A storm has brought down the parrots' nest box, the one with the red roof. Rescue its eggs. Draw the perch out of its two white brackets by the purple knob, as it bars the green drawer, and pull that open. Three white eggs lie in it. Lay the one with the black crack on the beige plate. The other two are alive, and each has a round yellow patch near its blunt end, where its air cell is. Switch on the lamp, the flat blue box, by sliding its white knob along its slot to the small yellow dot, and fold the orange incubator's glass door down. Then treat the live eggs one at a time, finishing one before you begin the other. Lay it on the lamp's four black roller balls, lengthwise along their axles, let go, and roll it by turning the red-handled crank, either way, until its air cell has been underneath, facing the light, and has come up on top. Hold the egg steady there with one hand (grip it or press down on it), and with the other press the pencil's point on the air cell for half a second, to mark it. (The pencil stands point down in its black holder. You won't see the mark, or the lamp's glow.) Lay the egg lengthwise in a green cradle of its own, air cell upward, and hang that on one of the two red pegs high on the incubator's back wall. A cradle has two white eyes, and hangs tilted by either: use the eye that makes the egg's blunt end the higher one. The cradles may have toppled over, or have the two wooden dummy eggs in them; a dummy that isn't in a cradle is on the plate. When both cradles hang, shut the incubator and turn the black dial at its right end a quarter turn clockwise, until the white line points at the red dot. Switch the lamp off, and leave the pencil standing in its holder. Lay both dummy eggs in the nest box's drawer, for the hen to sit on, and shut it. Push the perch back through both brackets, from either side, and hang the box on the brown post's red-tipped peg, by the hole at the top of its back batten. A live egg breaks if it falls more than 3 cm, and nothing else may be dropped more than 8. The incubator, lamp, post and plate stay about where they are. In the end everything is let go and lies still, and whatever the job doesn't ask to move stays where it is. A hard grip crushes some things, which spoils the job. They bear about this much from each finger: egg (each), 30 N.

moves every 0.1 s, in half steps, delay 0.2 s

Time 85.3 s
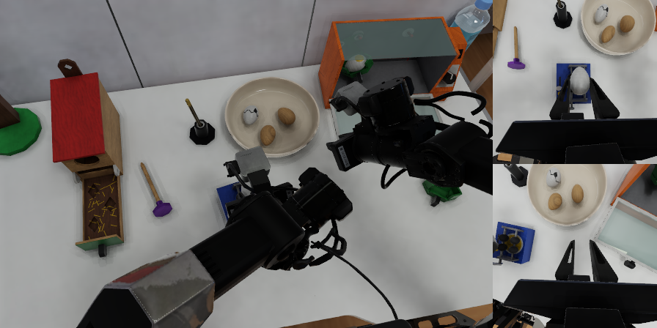C563 R545644334467579553585500553028 L505646309477573565594498535034

L500514502
L497528504
L495538503
L493538503
L496524501
L496514499
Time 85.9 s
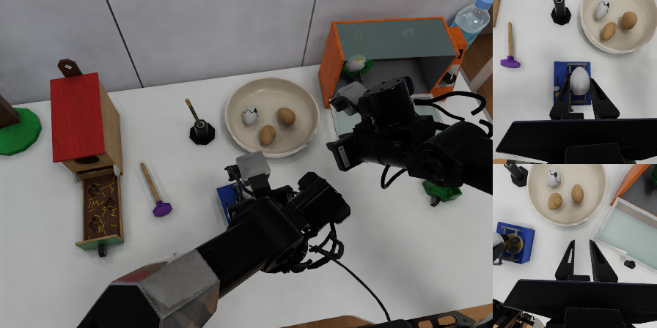C563 R545644334467579553585500553028 L506650309478573565594497535034

L498506502498500502517
L498504502498500502517
L496504501498500502511
L498504502
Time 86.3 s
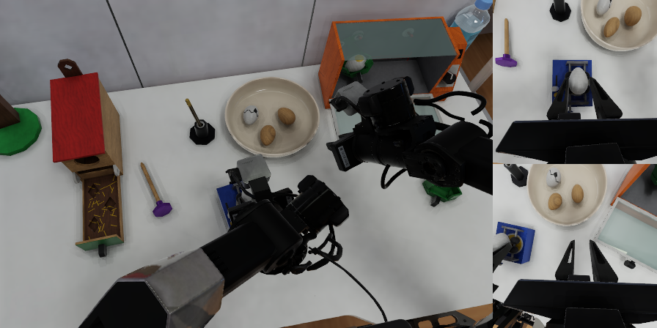C563 R545644334467579553585500553028 L506652309478573565594497535044

L498502502
hold
hold
hold
